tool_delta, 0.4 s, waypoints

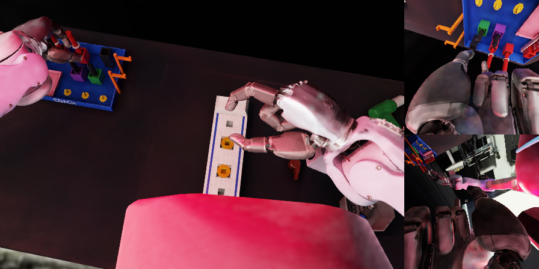R 51 478 193, -90 44 4, 12 34 -93, 35, tips -53 -66 200, -49 -110 200, -28 -75 101, -8 -76 93, 11 -84 84. L -297 653 438, 26 94 23, -66 0 75, 32, tips -49 74 196, -47 115 194, -28 79 96, -7 80 91, 13 87 82. Camera 790, 0 94 34, 100 0 0

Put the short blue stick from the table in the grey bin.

R500500500500500500503t500500500i500500500 L490491484499501500503t500500500i500500500r500500500
